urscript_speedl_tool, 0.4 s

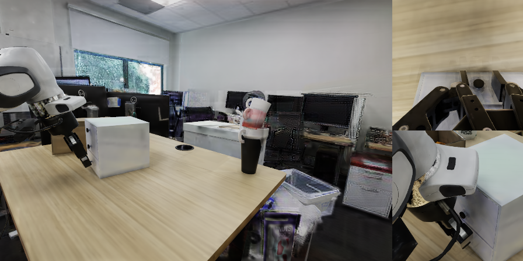R -346 240 578, 29 93 24, -64 0 77, 35. Camera 277, 1 21 98, 100 -5 0

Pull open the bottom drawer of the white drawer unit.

speedl(in_tool([0.000, 0.000, 0.000, 0.00, 0.00, -0.01]), a=5)
rq_move(255)
